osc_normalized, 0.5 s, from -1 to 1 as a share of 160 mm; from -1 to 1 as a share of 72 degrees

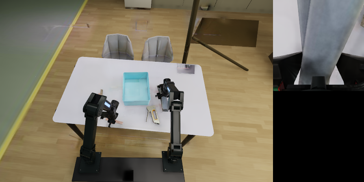R 526 -282 52, 13 3 -99, -21 98 0, 53. L 308 154 55, 0 1 -100, -96 28 0, 21. Camera -152 -27 1216, 54 -1 -84, -1 -100 0

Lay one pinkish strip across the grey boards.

[-0.372, 0.013, 0.000, -0.002, 0.006, 0.105, 0.69, 0.075, 0.213, 0.023, 0.001, 0.005, -0.202, 1.00]
